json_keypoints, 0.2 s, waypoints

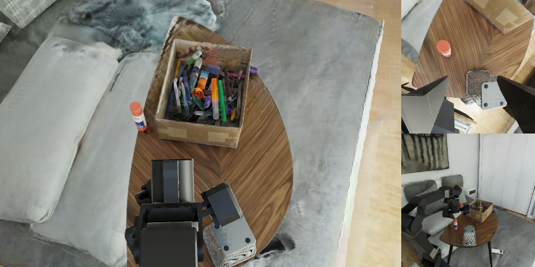R 286 44 166, 36 -2 -93, 53 -82 22, 73. Camera 152 0 811, 43 7 -90, 17 -98 0
{"arm": {"points": [242.9, 45.6, 277.9, 261.4, 81.9, 155.8, 310.9, 5.3, 176.3]}}

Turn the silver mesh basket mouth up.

{"arm": {"points": [268.1, -7.3, 297.7, 255.2, 30.9, 173.3, 311.6, -55.5, 184.3]}}
